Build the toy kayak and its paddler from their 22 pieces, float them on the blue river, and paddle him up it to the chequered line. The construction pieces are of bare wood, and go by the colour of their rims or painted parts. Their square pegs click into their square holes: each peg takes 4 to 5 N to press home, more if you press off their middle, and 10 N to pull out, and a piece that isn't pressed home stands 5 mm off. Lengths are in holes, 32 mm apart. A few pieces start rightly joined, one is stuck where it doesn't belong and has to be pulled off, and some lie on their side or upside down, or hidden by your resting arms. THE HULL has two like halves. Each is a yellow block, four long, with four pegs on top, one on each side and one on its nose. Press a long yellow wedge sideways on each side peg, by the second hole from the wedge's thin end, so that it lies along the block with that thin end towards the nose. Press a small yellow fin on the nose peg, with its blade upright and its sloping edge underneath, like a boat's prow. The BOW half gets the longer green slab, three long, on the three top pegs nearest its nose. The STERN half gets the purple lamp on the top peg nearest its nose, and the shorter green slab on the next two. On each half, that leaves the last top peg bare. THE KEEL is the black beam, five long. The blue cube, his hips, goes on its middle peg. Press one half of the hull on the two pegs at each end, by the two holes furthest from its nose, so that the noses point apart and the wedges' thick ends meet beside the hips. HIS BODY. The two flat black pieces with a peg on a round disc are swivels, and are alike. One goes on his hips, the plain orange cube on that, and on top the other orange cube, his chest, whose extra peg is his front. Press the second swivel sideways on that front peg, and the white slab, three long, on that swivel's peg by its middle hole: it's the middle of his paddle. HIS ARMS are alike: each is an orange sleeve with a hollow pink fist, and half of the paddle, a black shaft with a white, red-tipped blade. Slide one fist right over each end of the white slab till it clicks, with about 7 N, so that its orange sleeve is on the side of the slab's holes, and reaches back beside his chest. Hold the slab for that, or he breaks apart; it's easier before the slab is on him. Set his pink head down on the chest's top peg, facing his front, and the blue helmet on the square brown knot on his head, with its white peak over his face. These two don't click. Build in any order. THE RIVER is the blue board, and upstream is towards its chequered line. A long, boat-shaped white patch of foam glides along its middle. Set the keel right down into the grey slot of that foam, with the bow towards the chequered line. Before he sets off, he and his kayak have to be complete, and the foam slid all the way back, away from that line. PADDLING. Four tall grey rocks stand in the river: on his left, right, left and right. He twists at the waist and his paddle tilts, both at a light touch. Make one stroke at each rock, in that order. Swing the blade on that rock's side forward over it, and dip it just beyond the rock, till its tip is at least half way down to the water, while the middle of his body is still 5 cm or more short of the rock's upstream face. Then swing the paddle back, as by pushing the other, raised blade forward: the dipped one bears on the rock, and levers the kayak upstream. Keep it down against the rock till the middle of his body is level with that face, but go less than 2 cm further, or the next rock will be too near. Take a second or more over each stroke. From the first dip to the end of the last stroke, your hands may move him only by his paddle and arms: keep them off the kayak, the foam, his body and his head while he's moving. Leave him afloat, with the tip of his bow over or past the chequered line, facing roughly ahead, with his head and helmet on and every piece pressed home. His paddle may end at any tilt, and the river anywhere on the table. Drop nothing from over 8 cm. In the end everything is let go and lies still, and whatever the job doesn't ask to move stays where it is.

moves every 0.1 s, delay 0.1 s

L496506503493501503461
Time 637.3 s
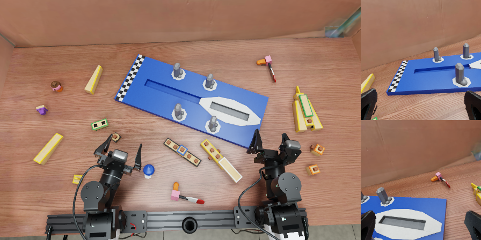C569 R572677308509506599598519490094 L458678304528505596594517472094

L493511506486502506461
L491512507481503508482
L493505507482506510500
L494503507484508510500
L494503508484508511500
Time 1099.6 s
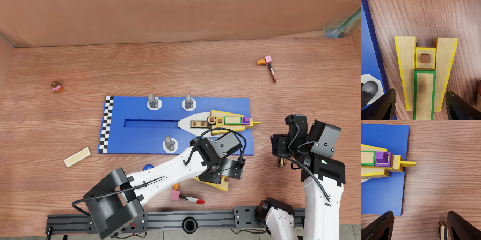C569 R583686307497582557600501503057 L530704283525597497481502402055

R502498500 L492509494497502502500
R501499500 L492509494497502502500
R501498500 L492509494497501502500
R501499500 L492509494497501502500
R501498500 L492509494497501502500
R501498500 L493508494497501502500
R501498500 L493508494497501502500
R501498500 L494506495498501502500
R501499499 L495506496498501502500
R501499499 L495506496498501502500
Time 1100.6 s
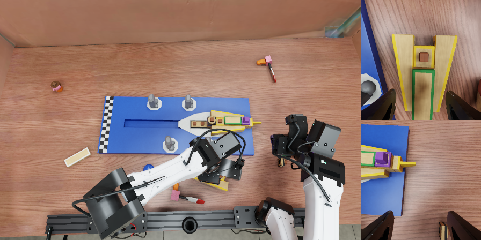C569 R583686307498582558600501503057 L529704283525597496481501402055

L495506496498501502500
L495506496498501502500
L495505496498501501500
L495505496
L497503497
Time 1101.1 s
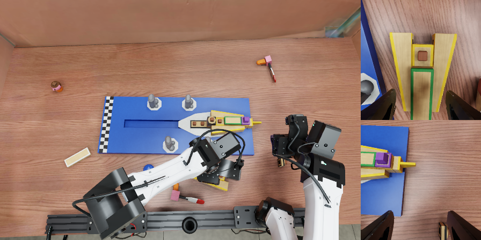C569 R583686307498581558600501503057 L528706282523597495480500402055

L498501498
L499501498
hold
hold
hold
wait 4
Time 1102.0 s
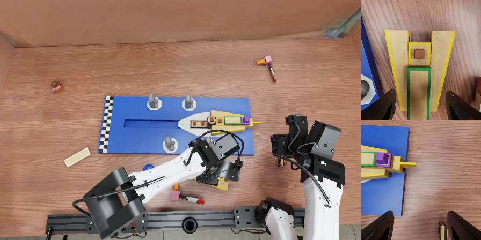C569 R583686307498581558600501503057 L528706282523597494480499402055

hold
hold
L504509501
L507517501500500498500
L505519500
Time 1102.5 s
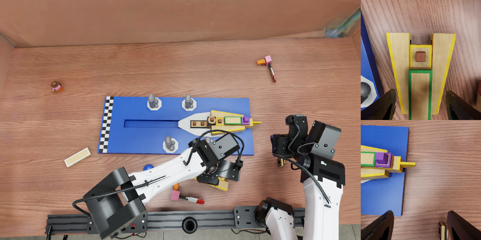C569 R583686307498581558600501503057 L530708283527596495480501402055

L502514493498501501500
L504506488497503500500
L504506491498502500500
L502509495
L500512497500500501500
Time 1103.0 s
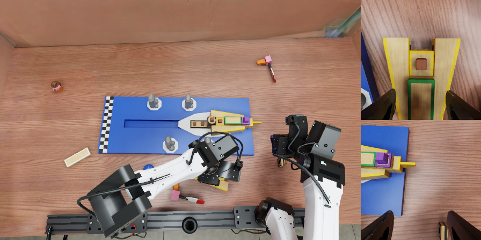C569 R583686307498581558600501503057 L530711282527596494479500402055

L498513498
L498512499
L498512500500499502500
L498511501
L498508500
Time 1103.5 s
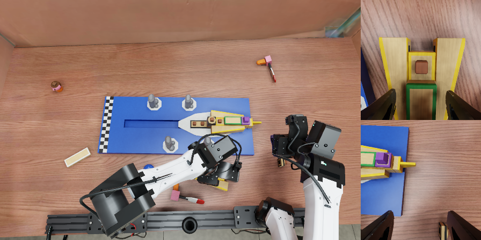C569 R583686307498581558600501503057 L530714282528596494479500402055

L498506500
L499504501
L499504501
L499504500
L499504501
L499504501
L499504501
L499504501
L499504501
L499504501
L499504501
L499503501
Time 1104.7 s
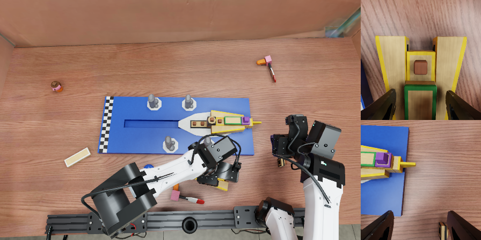C569 R583686307498581558600501503057 L530716282527596493479499402055

hold
hold
hold
L500500501501500501462
L500500501501500501462
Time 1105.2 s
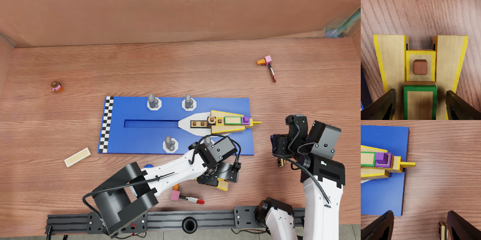C569 R583686307498581558600501503057 L530716282526596494479499402033

L500499500501500500482
L501499500500500500487
L500499500500500500487
L500499500500500500487
L500481500
L500463500
L503444507
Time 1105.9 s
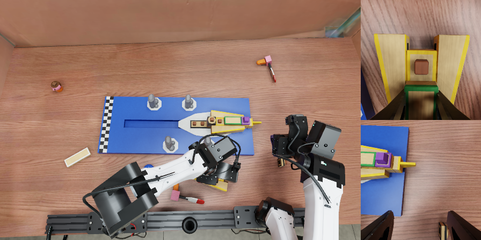C569 R583686307498581558600501503057 L526714280519598490480494402031

L508429515504499494490
L509419527506498491490
L505417532506498491490
L499423539506498492490
L496429543506498492490
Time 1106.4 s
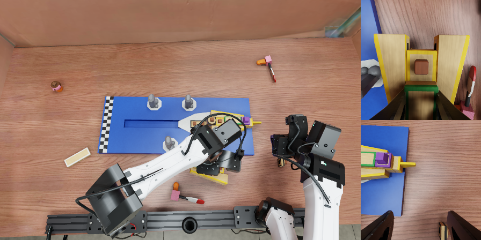C569 R583686307498581558600501503057 L525689291520598492486495401031

L492439548505498494490
L490451551504498496490
L490469549503498497490
L491479545503499497490
L491484540502500497490
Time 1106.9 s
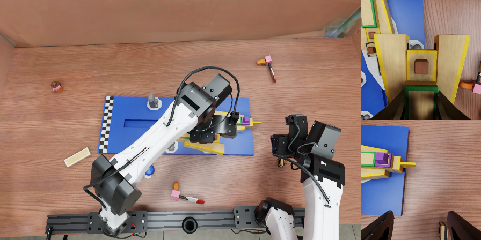C569 R583686307498581558600501503057 L519675311522598496495497400031

L491492537502500497490
L491500538503499497490
L490504535502499497490
L492512530502500497490
L494518527502500497490
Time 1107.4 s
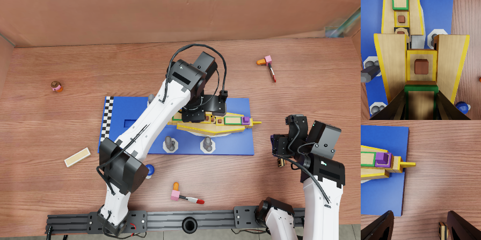C569 R583686307498581558600501503057 L514680325521598497500497400031

L496522522502501497490
L497506508501501496490
L500485499503502494490
L503487497503502495490
L504495498502502495490
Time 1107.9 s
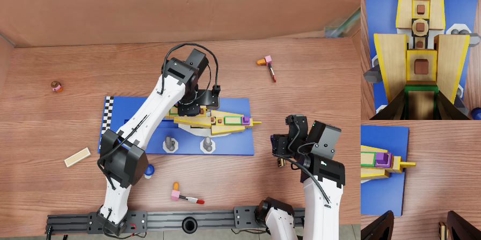C569 R583686307498581558600501503057 L512686331522598500501499400031

L503500497501502496490
L502495497501502496490
L502495497501502497490
L502496499501502497490
L502498499501502497490
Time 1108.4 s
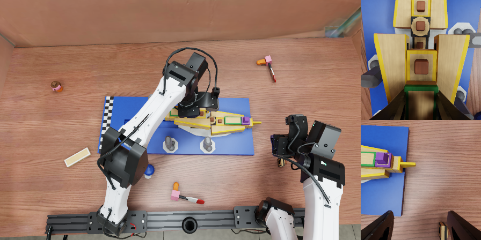C569 R583686307498581558600501503057 L512691331522598499501499400031

L502499499501502497490
L502499499
L501499499
L501499500500501498490
L501499499
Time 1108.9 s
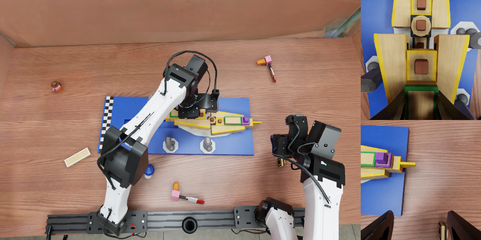C569 R583686307498581558600501503057 L512694331521598499500499400031

L502497499
L502497499
L502497499
L502496499
L502497499
L502496499
L502496499
L502496499
L502496499
L502496499
L502496499
L502496499
L502496499
L501497500
L501497500
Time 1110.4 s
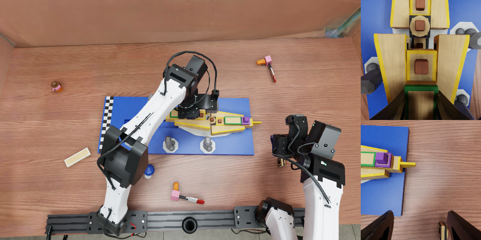C569 R583686307498581558600501503057 L512694331522597498500498400031

L500497500
L500497500
L500497500
L500497500
L500497500
L500497500
L500497500
L500497500
L500497500
L500498500
L502501501
L503504502501500498490
L504507502
L502506500
L502502499500500499490
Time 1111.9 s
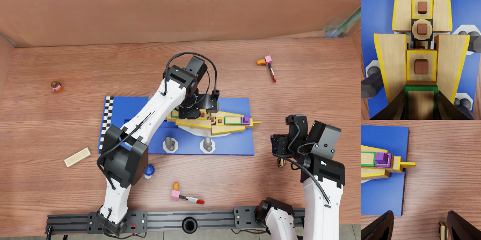C569 R583686307498581558600501503057 L513695332524597499499499400031

L503500498499501498490
L502503499500500499490
L500505500
L499505500
L499502500
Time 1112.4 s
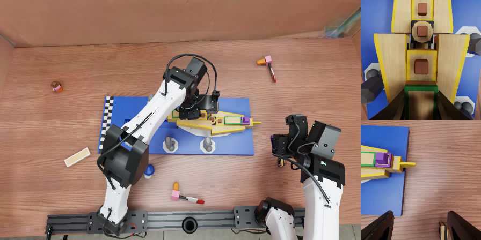C569 R583686307498581558600501503057 L514697332525597498499499400031

hold
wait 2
L500500500
L499501500500500501490
L499502500
L499502500
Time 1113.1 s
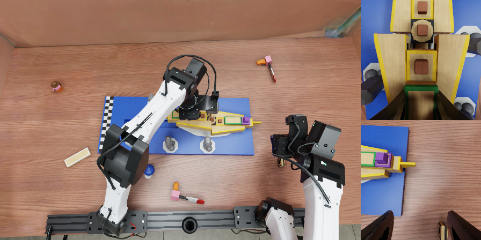C569 R583686307498581558600501503057 L514697332525597499499499400031

L499503500
L499504500
L499506500499500502490
L499507500
L499509500
L499510500498500502490
L499513499497500503490
L499515499497500503490
L498517499496500504490
L498519499496500504490
L498519499496500504490
L498518499496500504490
L497516499497500504490
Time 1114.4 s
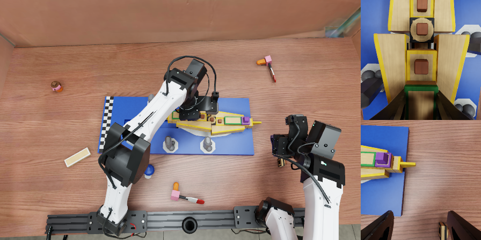C569 R583686307498581558600501503057 L514699332525597497499498400031

L496516498498500504490
L494515498500500505490
L493516498500499505490
L492513498500499506490
L493511497500499505490
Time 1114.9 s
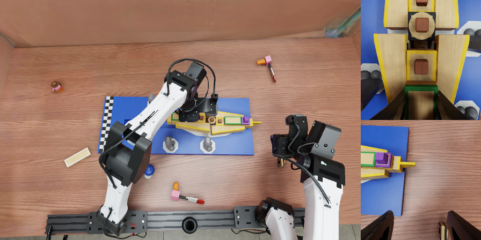C569 R583686307498581558600501503057 L513703332523597497500498400031

L494508497500500505490
L495506497499500504490
L496504498499500503490
L497503498500500503490
L502494500501500500490
L506485501502500497490
L506485501502500497490
L506486501502500497490
L506486501502500497490
L505486501502500497490
L505486501502500497490
L505486500502500497490
L505486500502500497490
L505486500502500497490
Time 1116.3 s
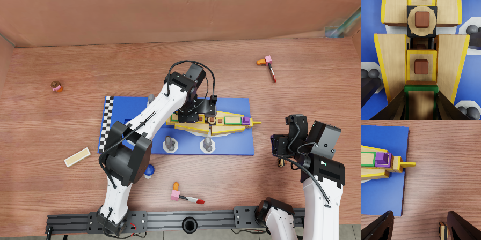C569 R583686307498581558600501503057 L512703332522597498500498400031

L505488500502500498490
L505488500
L504490501
L504492501
L504492501
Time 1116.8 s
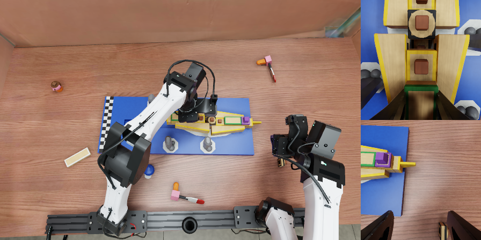C569 R583686307498581558600501503057 L513702332523597498500498400031

L504492501
L504492501
L504492501
L504492501
L504492501
L503494501
L502496501
L501497502
L501497501
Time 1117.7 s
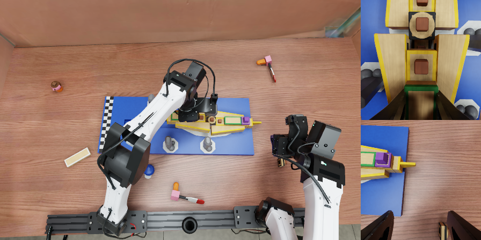C569 R583686307498581558600501503057 L513701332524597499499499400031

L501497501
L502497501
L501497501
L504502501501500498490
L508507500
L509512499
L508516498
L504517498
L501518498
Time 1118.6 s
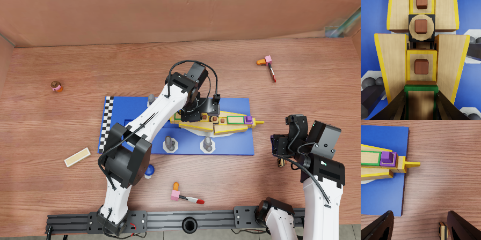C569 R583686307498581558600501503057 L516702332528596501498501400031

L498523497497498503490
L497527496497498505490
L494531496496498506490
L493535495496498507490
L489543494494498509490
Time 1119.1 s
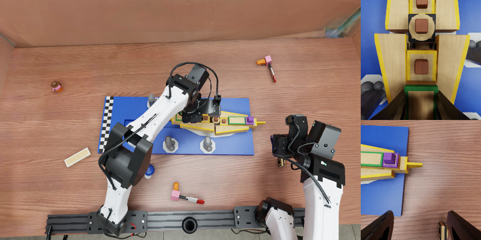C569 R583686307498581558600501503057 L517704332528596500498501400031

L484550492493498512490
L479559490491498514490
L475564487489498516490
L474565484489498517490
L473572482487498518490
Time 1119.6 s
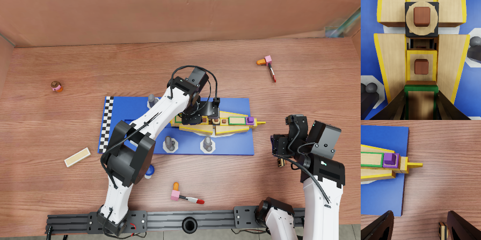C569 R583686307498581558600501503057 L516707332527596499499499400031

L472571482487498518490
L472571482487499519490
L471571482488499519490
L471571482488499519490
L471571482488498519490
L471571482488499519490
L470571482488498519490
L470571482488499519490
L471571482488499519490
L470570482488499519490
L470571482488499519490
L470571482488499519490
L470571482488499519490
L500500500500500500490
hold
L499503500
L498503500
L500495502501500500490
L501488504502500500490
L504489504
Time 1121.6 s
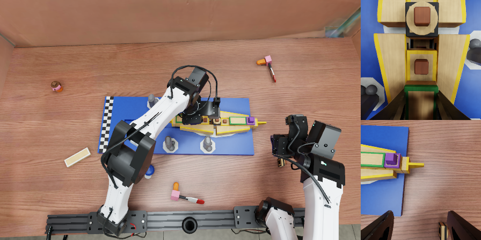C569 R583686307498581558600501503057 L517707332527596499499499400031

L506494502502499502490
L507499500501499503490
L507503501501498503490
L505509501500498503490
L502514501500498504490
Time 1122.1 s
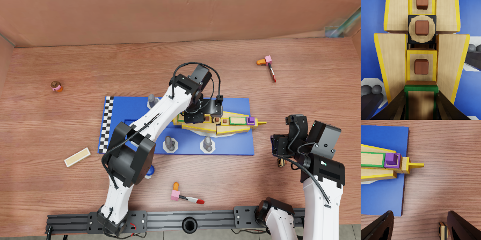C569 R583686307498581558600501503057 L519704331528596500499500400031

L501514501500499504490
L501514501500499504490
L500514501499499504490
L500514501499499504490
L500514501499499503490
L500514501499499503490
L500514501499499504490
L500514501499499504490
L500514501499499503490
L500514502499499503490
L500514501499500504490
L500514501499500503490
L500514502499499503490
L500514501499499503490
L500514501499500503490
L500514501499500504490
L500514501499499504490
L500514502499499503490
L500514502499499503490
L500514501499500504490
L500514501499500504490
L500514502499499503490
L499514502499499503490
L499515501499499504490
L499515501499499504490
L500517502499500505490
L501520502499500506490
L502523502499500507490
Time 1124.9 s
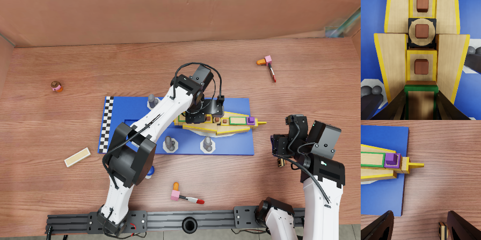C569 R583686307498581558600501503057 L520703331527596500499501400031

L501524502498500506490
L499522502498499506490
L498520502498499505490
L498519502499499505490
L498519502499499505490
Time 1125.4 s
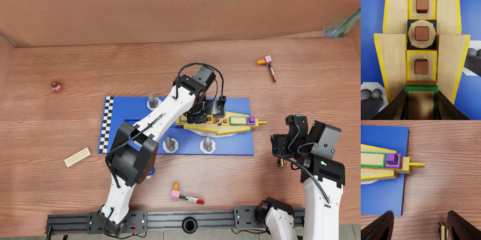C569 R583686307498581558600501503057 L520704332526597500499500400031

L497519502499499505490
L498519501499499505490
L497519502499499505490
L497519502499499505490
L497519501499499505490
L497519501499499505490
L497519501499499505490
L497519501499499505490
L497519501499499505490
L497518501498499505490
L497515501498499504490
L498508501
L498505501
L499503501
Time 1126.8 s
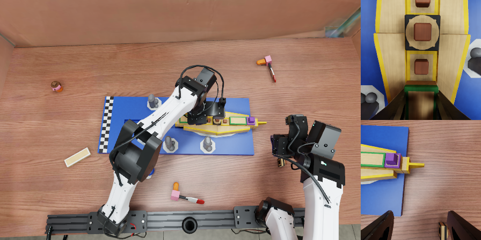C569 R583686307498581558600501503057 L520708332523597499499499400031

L499503501
L499503501
L499503501
L499503501
L499502501
L499502501
L498502501
L498503500
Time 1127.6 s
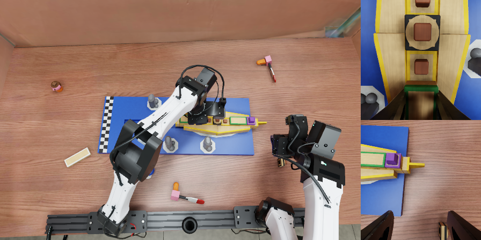C569 R583686307498581558600501503057 L521709332523597498499499400031

L494517498498499504490
L489531495496499508490
L486541493494499510490
L480551490492499514490
L474562487490499517490
L471566485489499518490
L470564484489499518490
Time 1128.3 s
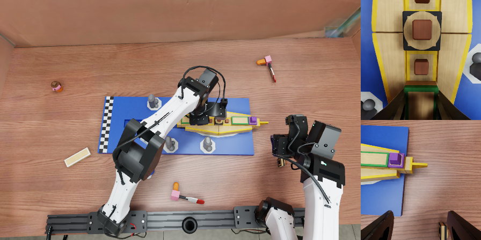C569 R583686307498581558600501503057 L522710332523597498499498400031

L468564484489499518490
L468563484489499518490
L468563484489499518490
L468563484490499518490
L468564484490499518490
L469563485490499518490
L467569484489499519490
L466569484489499519490
L466568483489499519490
L467564484490499519490
L467564484490499518490
L467564485490499518490
L467565484490499519490
L467565484490499519490
L467564485490499518490
L467564485490499518490
L467564484490499518490
L467564485490499519490
L467565484490499519490
L467564484490499518490
L500500500500500500490
hold
L497507497
L497508498
R513506494494498499500 L496508498498500502527
R525511487489496498500 L496508498498500502527
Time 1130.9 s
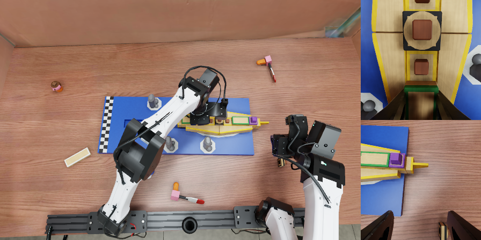C569 R586687305499584554600501501057 L522711332522598498499498400048

R528511486488494498500 L497507498498500501517
R529507489490490497500 L498506498
R530506489490488497500 L498506497
R528505490491488497500 L498506497
R529507489490487497500 L498506497
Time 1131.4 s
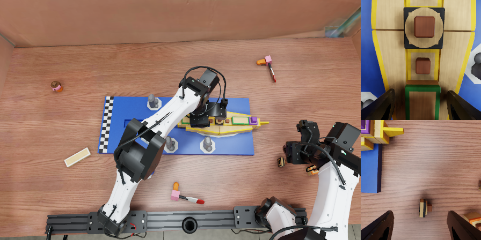C569 R598695297497594535600502505057 L522711332521598498499498400057

R532507487489487496500 L498506497
R532507488490489496500 L498506497
R533509485489489495500 L500495499499500500500
R535510483487489495500 L501483501501500499500
R534510484487490496500 L503477504
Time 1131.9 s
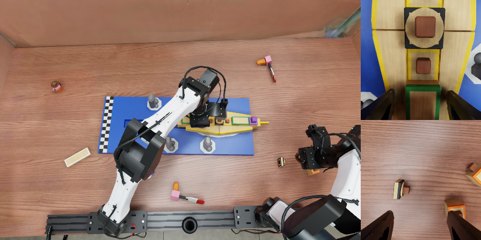C569 R609699292496598521599501513057 L522710332521598498499498400057

R535511483486490496500 L504468505504500497500
R537513482486490496500 L504463505505500496500
R534512483487491496500 L503464503504500496500
R524507486491494497500 L504454504506500495500
R516501489495498498500 L505445505508500494500
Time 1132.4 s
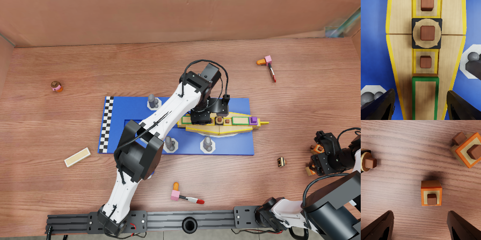C569 R621705285497600504598502521057 L523703333522598499499499400057

R511509495498498498500 L504452504507500494500
R507519500498496499500 L503462503506500495500
R502524502497495500500 L501471500505500496500
R495520497496496503500 L499482498503500498500
R494512496497497503500 L498489497501500499500
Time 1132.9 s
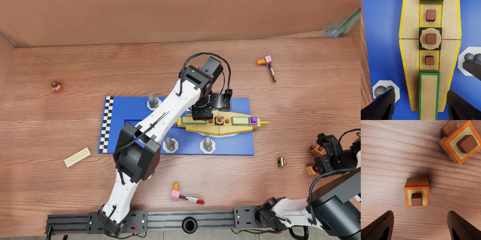C569 R625710285500600502597500523057 L524697334524597502499502400057

R495507498498498502500 L498492496
R496506498 L497495496500500500500
R495506498 L497498495
R495506498499498502500 L497500496499500500500
R495506498 L497502496
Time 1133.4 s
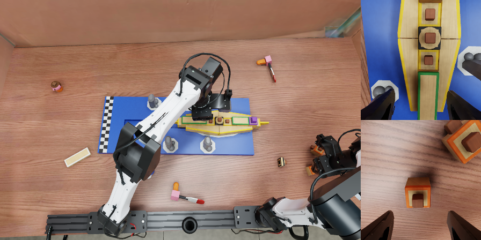C569 R625710285500600502597499523057 L523698334523597501499501400057

R495506499499498502500 L497503496499500501500
R495506499 L497503495
R495506499 L498502496
R495506498499498502500 L497501497
R495506498499498502500 L498500497
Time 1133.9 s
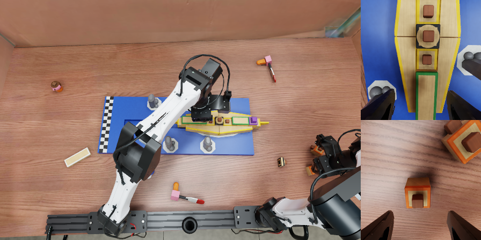C569 R625710285500600502597499523057 L523699333523597500499500400057

R495506498499498502500 L498500497
R495506498499498502500 L498500497
R495505499 L497500497
R496504499 L498500497
R497504499 L498500497
R497504499 L498499498
R497504499 L498499498
R497504499 L498499498
R497504499 L498499498
R497503499 L498499498
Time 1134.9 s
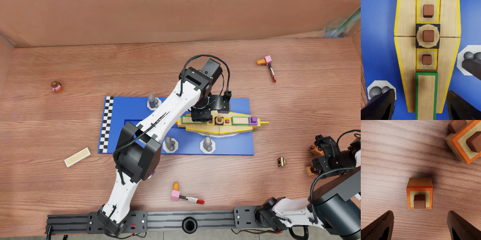C569 R624711284499600501597500524057 L523699333523597500499500400057

R498502500 L498499498
L498499498
L499498498
L500497499
L501495500
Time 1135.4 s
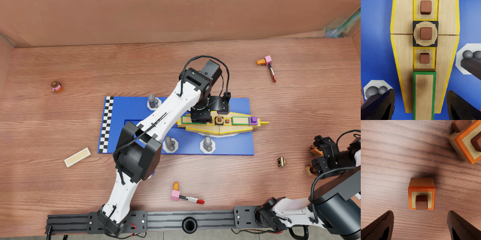C569 R624711284499600501597501524057 L522700333522598499499499400057

L500495501
L500495501
L500495501
L501495500
L501495500
L501495500
L500495501
R500508501 L500495501
R500514502 L500495501
R499517502 L501495500
R499512501 L501495500
R499509500 L501495500
